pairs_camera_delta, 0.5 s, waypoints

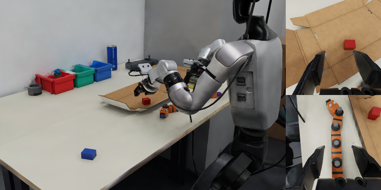R 186 -23 1213, -49 86 -14, -65 -26 72, 54. L -1 -7 1180, -29 33 90, 93 -14 35, 54. Camera 478, 0 -94 -35

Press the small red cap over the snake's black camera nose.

R: position x=-16 y=+15 z=-13 rotation rx=+0.9 ry=-1.8 rz=-2.0 grip=-1 | L: position x=+2 y=+1 z=+1 rotation rx=-0.4 ry=+0.3 rz=+0.3 grip=+1
